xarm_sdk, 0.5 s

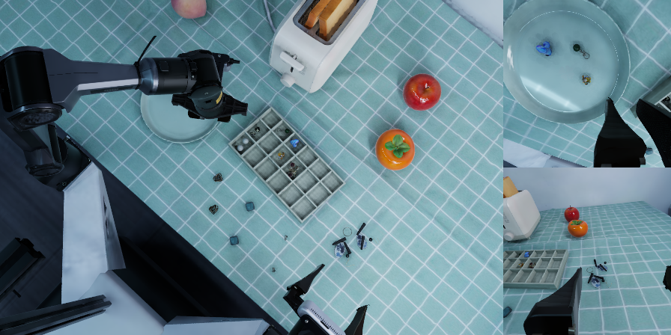R 172 -299 125, 93 0 -37, -4 -100 -7, 100. L 277 114 64, 0 1 -100, 54 -84 -1, 32. Camera 113 -146 1030, 14 13 -98, 66 -75 -1
right.set_servo_cartesian([171.8, -299.3, 125.3, -168.6, -67.7, -12.6])
right.set_gripper_position(850)
left.set_servo_cartesian([276.8, 113.8, 64.4, -179.6, 0.0, 32.9])
left.set_gripper_position(269)

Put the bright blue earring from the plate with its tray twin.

right.set_servo_cartesian([171.9, -299.3, 125.4, -168.7, -67.7, -12.5])
left.set_servo_cartesian([265.7, 220.6, 51.7, -179.3, 0.3, 37.9])
left.set_gripper_position(281)
